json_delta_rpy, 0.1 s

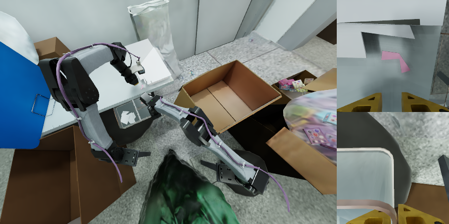R 297 193 -93, 8 25 -96, -82 -53 -21, 2. L 461 322 63, 14 -18 -97, -79 -61 0, 12. Camera 57 11 559, 38 11 -92, 14 -99 -6

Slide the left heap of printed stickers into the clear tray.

{"right": {"grip": 0.00}, "left": {"position": {"x": -0.1, "y": -0.4, "z": 0.0}, "rotation": {"roll": -0.1, "pitch": 0.2, "yaw": 0.0}, "grip": 0.12}}
